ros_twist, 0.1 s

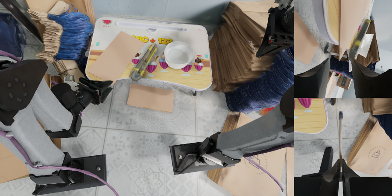R 288 -407 210, 20 -5 -98, -25 -97 0, 3. L 311 103 9, 76 -51 -39, 34 -20 92, 37. Camera 54 0 571, 31 -9 -95, -12 -99 5

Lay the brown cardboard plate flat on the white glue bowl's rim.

right_twist: {linear: {x: 0.000, y: 0.000, z: 0.000}, angular: {x: 0.00, y: 0.00, z: 0.00}}
right_gripper: {position: 0.000}
left_twist: {linear: {x: 0.028, y: -0.018, z: 0.002}, angular: {x: 0.00, y: -0.08, z: -0.05}}
left_gripper: {position: 0.036}
